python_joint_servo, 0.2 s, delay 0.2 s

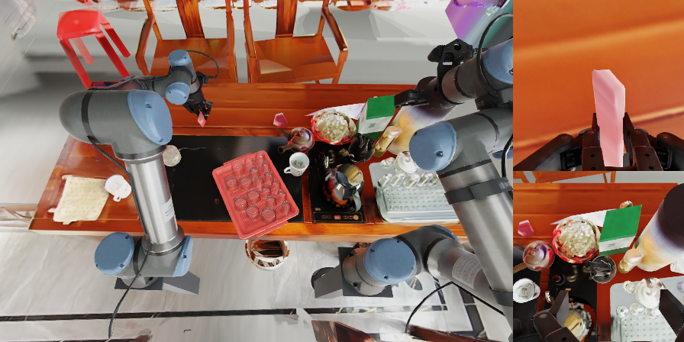R joints -71 -53 -113 -76 82 15, 374 -439 1175, 49 0 -87, 2 -100 0, 87. L joints -88 -122 -93 -57 85 10, 641 248 794, -3 -9 -100, -16 -98 9, 23. Camera -148 -35 1745, 48 3 -88, 3 -100 -2
right.servo_j([-1.246, -0.931, -1.967, -1.327, 1.425, 0.257])
right.gripper.move(0.087)
left.servo_j([-1.542, -2.128, -1.623, -0.995, 1.484, 0.178])
left.gripper.move(0.023)

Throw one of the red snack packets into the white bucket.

left.servo_j([-1.551, -2.121, -1.627, -0.986, 1.493, 0.178])
left.gripper.move(0.022)
